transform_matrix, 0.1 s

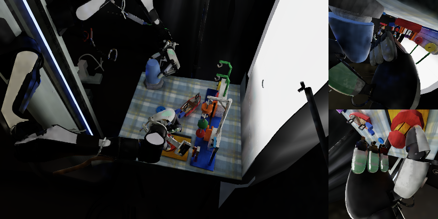R 433 -174 94, -18 -1 -98, 8 -100 0, 34, tips 49 107 69, 59 55 80, 27 85 -4, 45 78 -12, 57 81 -32. L 288 197 74, -59 -79 15, 80 -60 1, 71, tips 34 -122 75, 38 -27 84, 18 -76 6, 34 -76 -8, 48 -75 -21. Camera 505 -573 815, -13 59 -79, 98 21 0
right matrix: 0.981 0.079 -0.177 0.433 0.078 -0.997 -0.011 -0.174 -0.178 -0.004 -0.984 0.094; gripper: 0.034; thumb: 0.049 0.107 0.069; index: 0.059 0.055 0.080; middle: 0.027 0.085 -0.004; ring: 0.045 0.078 -0.012; little: 0.057 0.081 -0.032
left matrix: -0.085 0.799 -0.595 0.288 -0.129 -0.601 -0.789 0.197 -0.988 0.010 0.154 0.074; gripper: 0.071; thumb: 0.034 -0.122 0.075; index: 0.038 -0.027 0.084; middle: 0.018 -0.076 0.006; ring: 0.034 -0.076 -0.008; little: 0.048 -0.075 -0.021

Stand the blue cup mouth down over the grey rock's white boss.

right matrix: 0.981 0.078 -0.177 0.433 0.077 -0.997 -0.011 -0.174 -0.178 -0.003 -0.984 0.094; gripper: 0.019
left matrix: -0.084 0.800 -0.594 0.288 -0.129 -0.600 -0.789 0.197 -0.988 0.010 0.153 0.067; gripper: 0.055
